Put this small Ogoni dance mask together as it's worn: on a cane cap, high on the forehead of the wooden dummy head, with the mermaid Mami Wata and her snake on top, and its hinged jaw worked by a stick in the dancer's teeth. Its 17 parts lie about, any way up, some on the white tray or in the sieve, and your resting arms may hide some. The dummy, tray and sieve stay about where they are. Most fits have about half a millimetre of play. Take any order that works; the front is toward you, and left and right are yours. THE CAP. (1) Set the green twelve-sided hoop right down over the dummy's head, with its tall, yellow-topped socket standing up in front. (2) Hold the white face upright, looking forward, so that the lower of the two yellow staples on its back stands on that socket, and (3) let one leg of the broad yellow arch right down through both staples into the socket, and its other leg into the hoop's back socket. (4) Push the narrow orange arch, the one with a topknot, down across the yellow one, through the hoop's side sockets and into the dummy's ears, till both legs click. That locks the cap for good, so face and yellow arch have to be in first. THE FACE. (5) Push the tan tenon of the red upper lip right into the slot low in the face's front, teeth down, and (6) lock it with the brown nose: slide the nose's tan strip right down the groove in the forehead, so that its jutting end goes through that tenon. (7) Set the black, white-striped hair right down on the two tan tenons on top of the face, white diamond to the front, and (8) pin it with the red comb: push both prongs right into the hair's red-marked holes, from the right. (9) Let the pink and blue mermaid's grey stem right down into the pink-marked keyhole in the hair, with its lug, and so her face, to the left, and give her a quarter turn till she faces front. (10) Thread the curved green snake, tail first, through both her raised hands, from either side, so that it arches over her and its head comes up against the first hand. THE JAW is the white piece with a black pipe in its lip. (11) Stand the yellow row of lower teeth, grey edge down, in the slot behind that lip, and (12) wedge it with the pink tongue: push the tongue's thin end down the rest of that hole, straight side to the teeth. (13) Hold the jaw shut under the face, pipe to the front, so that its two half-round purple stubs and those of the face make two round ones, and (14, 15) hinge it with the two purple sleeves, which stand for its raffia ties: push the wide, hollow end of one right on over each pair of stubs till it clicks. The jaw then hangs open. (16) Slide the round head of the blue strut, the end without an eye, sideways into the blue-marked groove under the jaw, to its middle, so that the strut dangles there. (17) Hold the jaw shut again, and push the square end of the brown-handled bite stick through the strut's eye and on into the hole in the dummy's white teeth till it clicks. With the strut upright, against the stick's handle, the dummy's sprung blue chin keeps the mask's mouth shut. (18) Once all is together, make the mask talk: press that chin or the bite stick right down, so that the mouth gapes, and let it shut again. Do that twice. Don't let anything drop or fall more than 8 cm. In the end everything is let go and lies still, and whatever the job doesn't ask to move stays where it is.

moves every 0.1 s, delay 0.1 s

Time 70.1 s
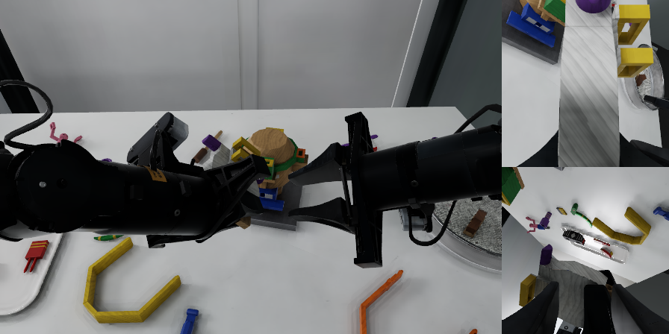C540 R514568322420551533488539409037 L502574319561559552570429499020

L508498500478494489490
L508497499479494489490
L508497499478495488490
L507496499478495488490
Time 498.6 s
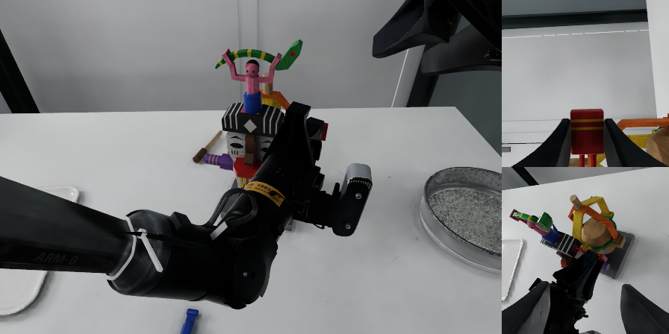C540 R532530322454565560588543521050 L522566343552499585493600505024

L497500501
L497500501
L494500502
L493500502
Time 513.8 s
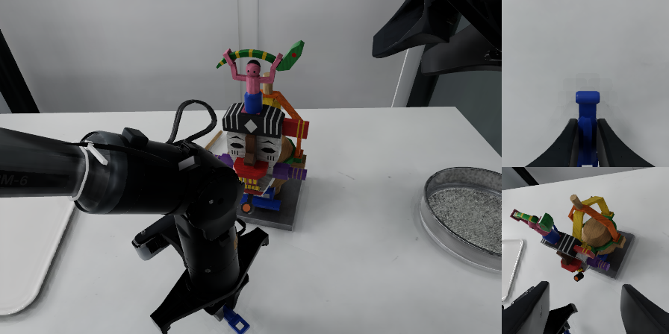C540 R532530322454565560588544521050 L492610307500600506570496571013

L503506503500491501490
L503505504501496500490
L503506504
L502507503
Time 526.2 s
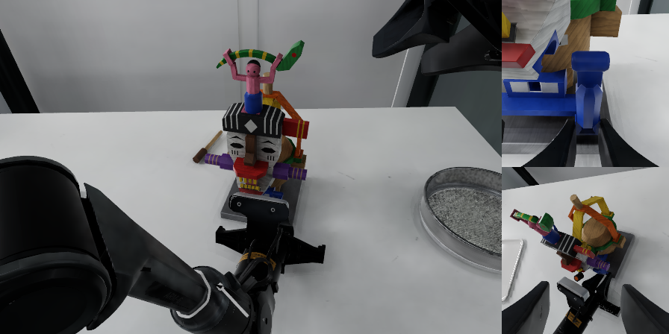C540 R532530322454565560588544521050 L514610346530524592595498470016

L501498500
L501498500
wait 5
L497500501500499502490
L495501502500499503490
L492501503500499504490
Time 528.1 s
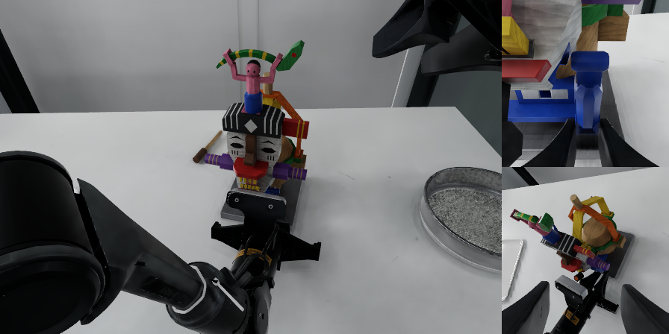C540 R532530322454565560588544521050 L512610347528524593596502471016

L497503500
L499502500
L499501500
L498501501
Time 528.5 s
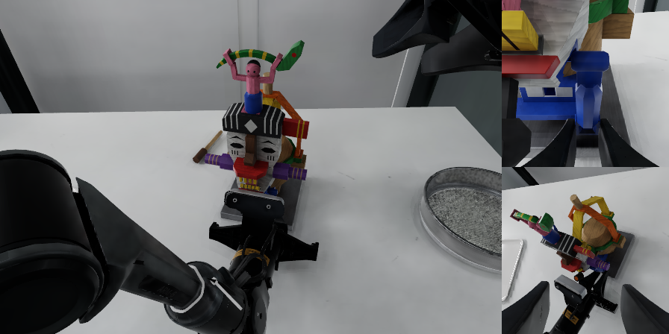C540 R532530322454565560588544521050 L511610347528525593596502471016

L497501501
L497501501
L496501501
L495500501
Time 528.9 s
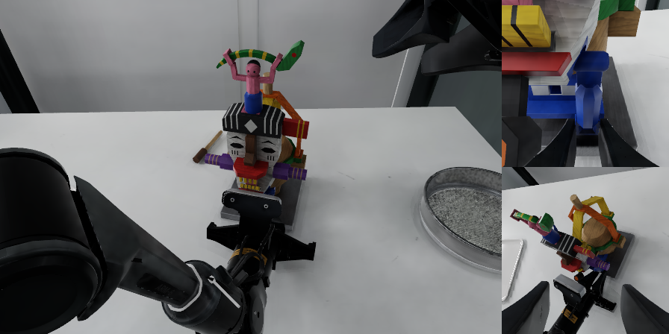C540 R532530322454565560588544521050 L510611347527525593596502471017

L494500502
L494500502
L495501502
L495501502
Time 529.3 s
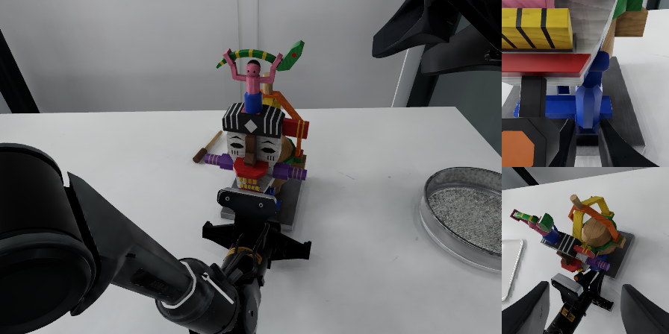C540 R532530322454565560588544521050 L508610348527526593596502471017

L497501502
L497500501
L498500501
L498501501
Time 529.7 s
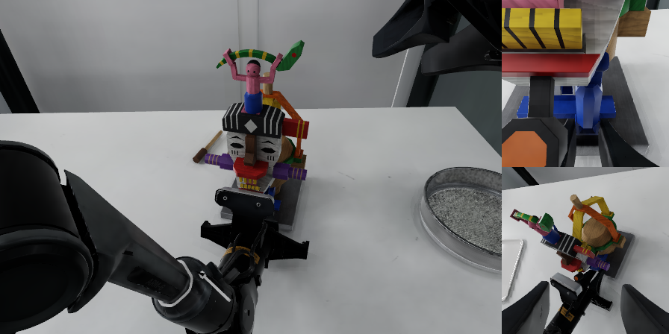C540 R532530322454565560588544521050 L508610348528526593596502471017

hold
hold
L498500500501500499490
L498499499502501499490
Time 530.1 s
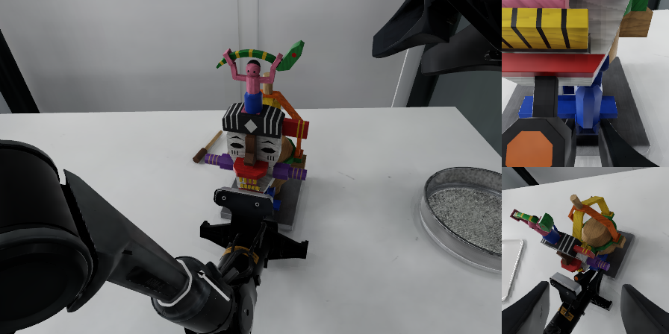C540 R532530322454565560588544521050 L507610348528525593596501471017

L498499498
L499499497
L499499497
L497498497
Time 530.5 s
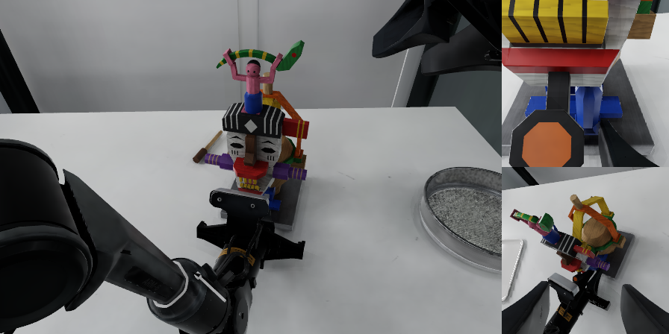C540 R532530322454565560588544521050 L506610348528524593596501471017

L496498497
L496499497
L496499498
L496499499
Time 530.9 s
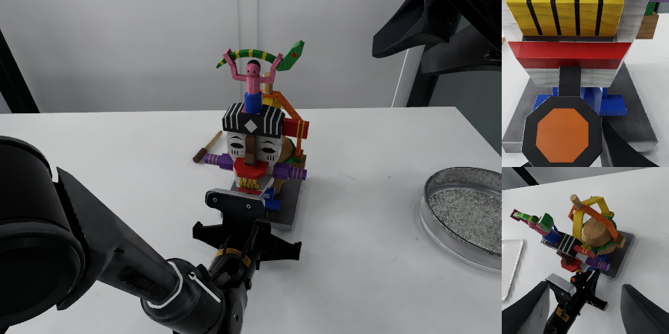C540 R532530322454565560588544521050 L505610347528524593596501470017

L496499500
L496499500
L497499499
L499500499
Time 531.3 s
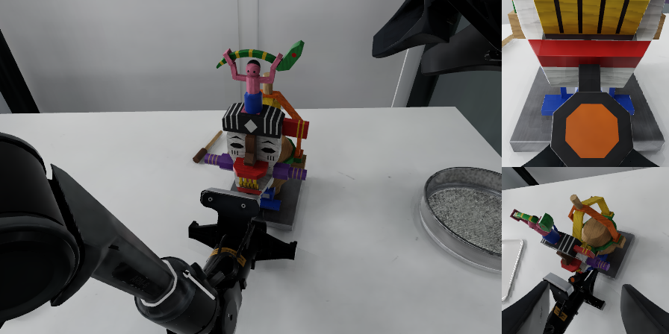C540 R532530322454565560588544521050 L503609347528524593596501471017

hold
hold
hold
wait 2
L501500499501500500517
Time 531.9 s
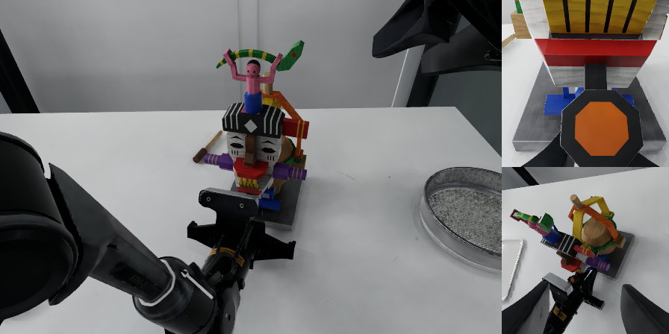C540 R532530322454565560588544521050 L503609347528524593596501471017

L500500499501500500517
L498497490500500500513
L495495481
L490493470497503500500
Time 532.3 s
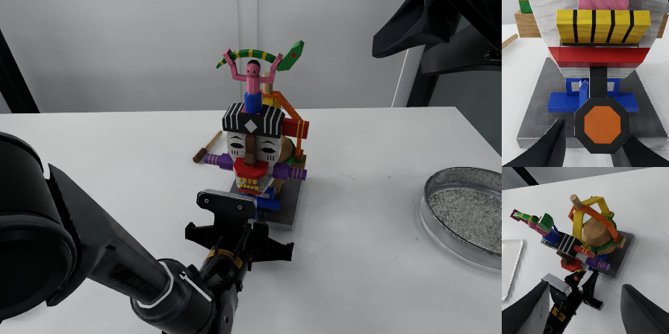C540 R532530322454565560588544521050 L502609345529524593595502470032

L486490465495504500500
L489492474495504500500
L482494482492503498500
L473496486488503497500
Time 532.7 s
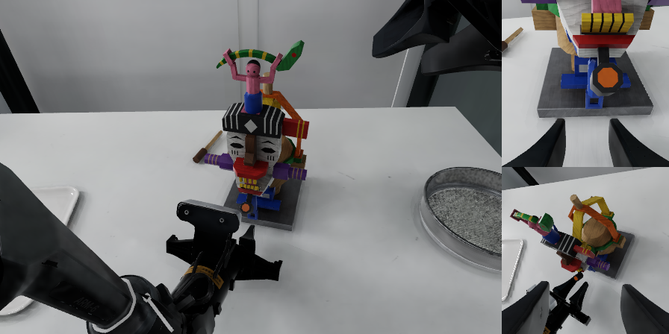C540 R532530322454565560588544521050 L497606336532529590594500467032

L469497487486503496500
L467498501487499496500
L467498513489495496500
L466499520490493496500
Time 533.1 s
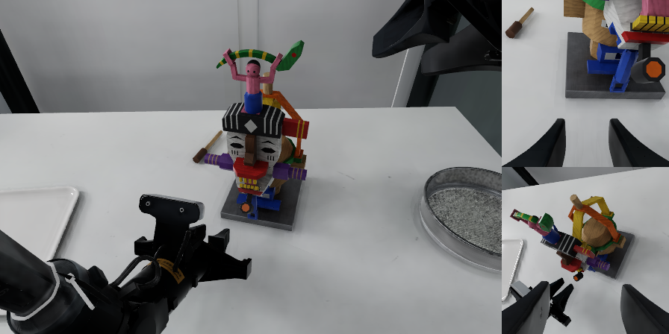C540 R532530322454565560588544521050 L487604334533538586594492468032

L468499525492493497500
L471500528493493499500
L473499532494493500500
L478497536495494501500
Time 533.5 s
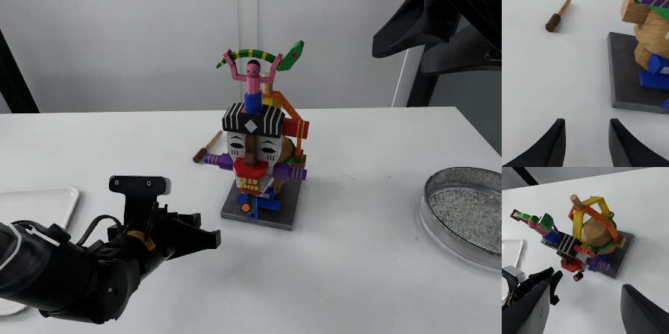C540 R532530322454565560588544521050 L475605342526545585597487478032

L480496539496495502500
L481498540496496503500
L488501526497498503500
L491503527496500505500
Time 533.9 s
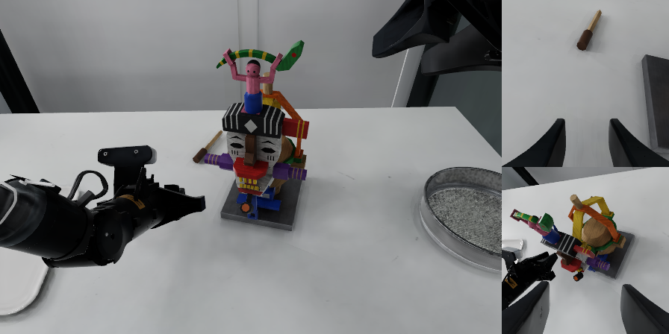C540 R532530322454565560588544521050 L467603356518549585598486487032

L492503533496501506500
L490502541495501507500
L492501529496501505500
L496502529495504505500
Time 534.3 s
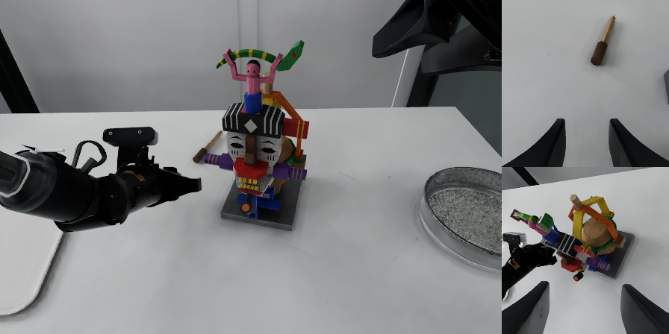C540 R532530322454565560588544521050 L464604365516553583599491486032

L500504534494506506500
L501504538494507507500
L506502535495510506500
L509502528495511505500
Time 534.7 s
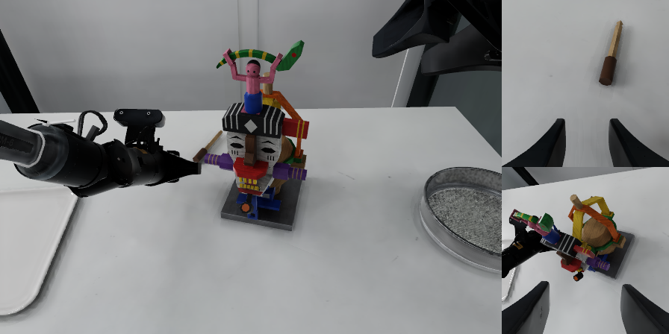C540 R532530322454565560588544521050 L464605377518558579598497480032

L511503523496511504500
L510503518496511504500
L507502513497508503500
L507501509498508503500
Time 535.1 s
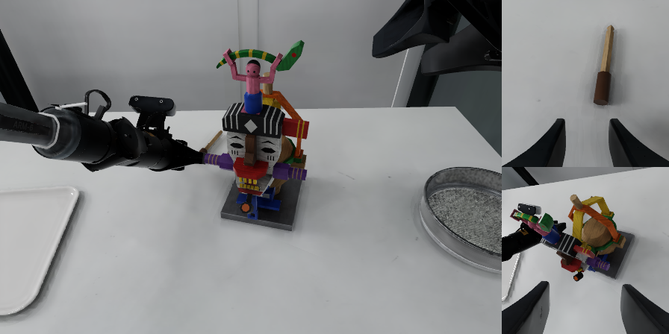C540 R532530322454565560588544521050 L467606384524562574596498471032

L508501508498508502500
L509501507498509502500
L509500507498508501500
L509500507498508500500
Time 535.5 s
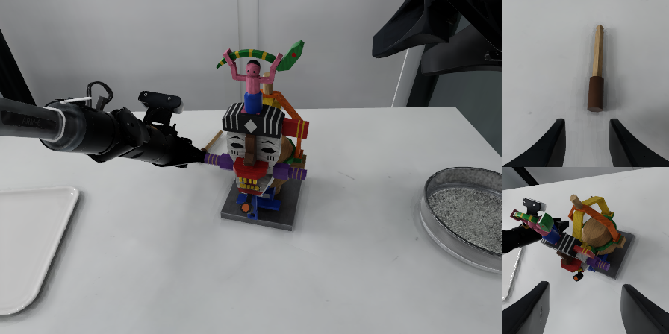C540 R532530322454565560588544521050 L468606385528564571593501463032

L509500507498508500500
L508500505499506500500
L506499503499504500500
L504499502
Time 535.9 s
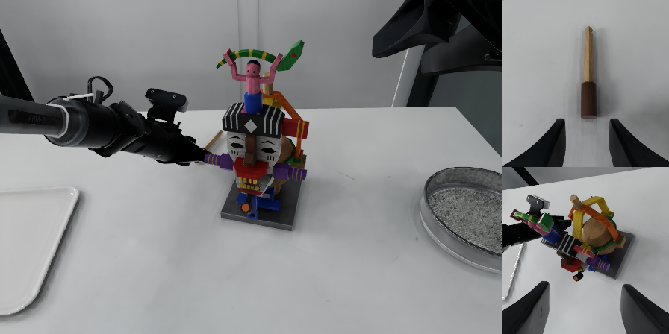C540 R532530322454565560588544521050 L470607387532566568590501457032

L503498502
L502498502
L502498502
L501499501
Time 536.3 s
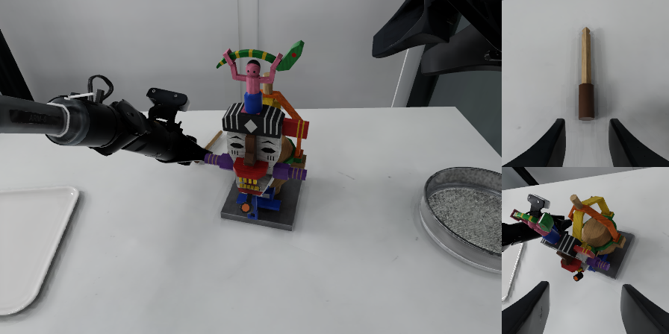C540 R532530322454565560588544521050 L471607387533566568590500456032

hold
hold
hold
hold
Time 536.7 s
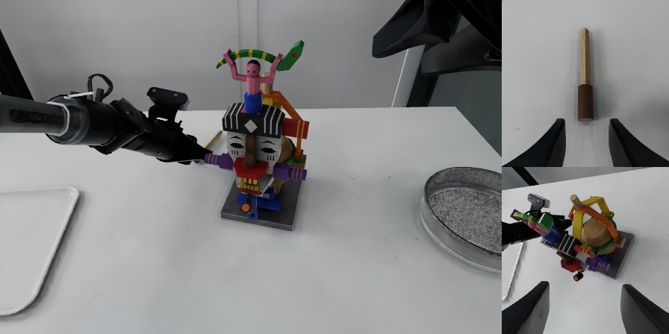C540 R532530322454565560588544521050 L471607387533566568590500456032

L503506506
L505511511
L505512511
L505512509
L505509507
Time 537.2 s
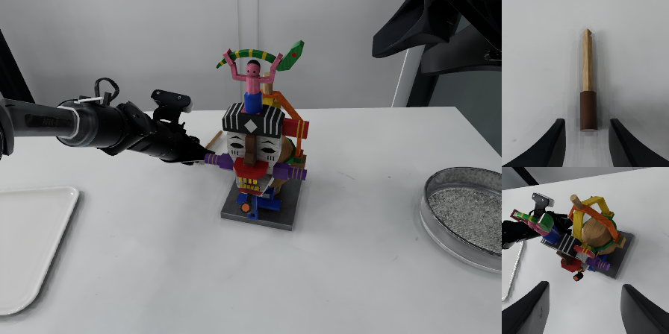C540 R532530322454565560588544521050 L472610390533566568590500456032

L506507506
L506506505
L506506505
L506505504
